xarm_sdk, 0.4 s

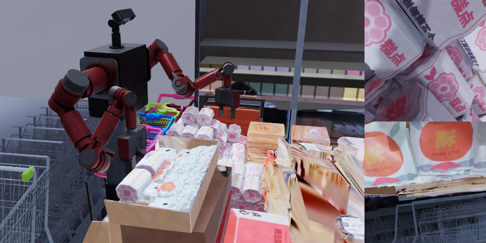R 293 -436 261, 2 1 -100, -2 -100 -1, 78. L 458 411 216, 4 -9 -100, 88 -47 8, 78. Camera 945 -1677 954, -32 88 -34, 94 34 0
right.set_servo_cartesian([292.9, -436.1, 260.7, -179.6, -1.1, -0.9])
right.set_gripper_position(849)
left.set_servo_cartesian([457.7, 410.5, 215.8, 175.5, 3.3, 61.3])
left.set_gripper_position(849)

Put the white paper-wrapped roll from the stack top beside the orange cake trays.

left.set_servo_cartesian([521.5, 330.2, 220.0, 163.7, 5.4, 28.8])
left.set_gripper_position(839)
